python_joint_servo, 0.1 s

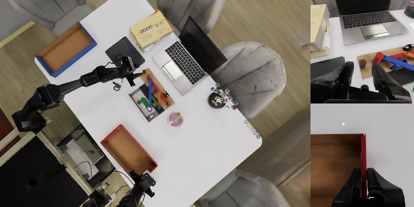R joints -17 84 -45 17 29 -26, 310 -339 73, 40 4 -92, 4 -100 -2, 9. L joints -15 146 -124 -14 26 14, 633 123 76, 73 -27 -63, -35 -94 0, 32. Camera 533 -142 1063, 6 7 -100, 77 -64 0
right.servo_j([-0.289, 1.469, -0.787, 0.291, 0.508, -0.456])
right.gripper.move(0.009)
left.servo_j([-0.255, 2.543, -2.162, -0.249, 0.455, 0.245])
left.gripper.move(0.032)

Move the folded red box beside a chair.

right.servo_j([-0.452, 1.515, -0.863, 0.420, 0.584, -0.682])
right.gripper.move(0.000)
left.gripper.move(0.031)
